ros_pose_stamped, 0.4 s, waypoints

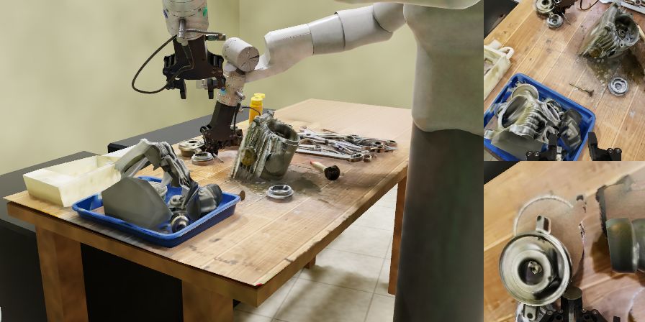R 567 -106 13, 28 7 -96, -50 -84 -21, 6. L 360 272 242, 31 -59 -74, -88 -47 1, 36. Camera -85 950 373, 45 -84 -30, -88 -47 0
right_pose: {position: {x: 0.5674, y: -0.1062, z: 0.0127}, orientation: {x: -0.950, y: 0.274, z: -0.127, w: 0.075}}
right_gripper: {position: 0.0061}
left_pose: {position: {x: 0.3603, y: 0.2722, z: 0.2422}, orientation: {x: 0.800, y: -0.481, z: 0.306, w: 0.188}}
left_gripper: {position: 0.0359}

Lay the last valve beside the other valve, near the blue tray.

right_pose: {position: {x: 0.5655, y: -0.1053, z: 0.0103}, orientation: {x: -0.951, y: 0.273, z: -0.124, w: 0.072}}
right_gripper: {position: 0.0000}
left_pose: {position: {x: 0.3601, y: 0.2721, z: 0.2420}, orientation: {x: 0.800, y: -0.482, z: 0.306, w: 0.187}}
left_gripper: {position: 0.0358}
